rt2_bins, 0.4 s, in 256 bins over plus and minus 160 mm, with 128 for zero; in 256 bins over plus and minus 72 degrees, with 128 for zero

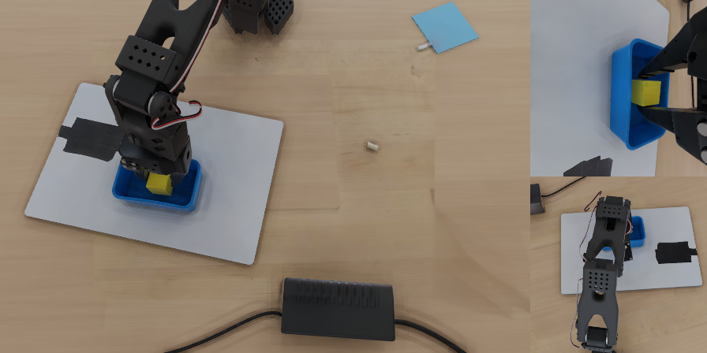R 260 -122 34, 17 -9 -98, 15 99 -6, 25. Camera 395 7 454, -31 1 -95, 0 100 1

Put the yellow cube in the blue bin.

0 128 129 130 129 129 128 175
